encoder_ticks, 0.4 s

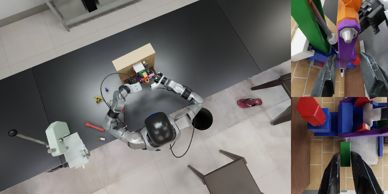R joints -27 -54 26 -13 -32 -1 2, 376 -103 156, 83 55 -1, 1 0 100, 14. L joints -67 47 -32 -14 -23 34 -48, 338 -25 202, 36 -84 -40, -82 -8 -57, 30. Camera 17 69 1189, 20 -8 -98, -41 -91 -1
1744,1430,2349,1904,1684,2038,2073,14,1280,2584,1681,1885,1785,2435,1507,30

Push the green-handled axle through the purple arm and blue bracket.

1735,1444,2363,1889,1668,2056,2080,7,1280,2584,1681,1885,1785,2435,1507,30
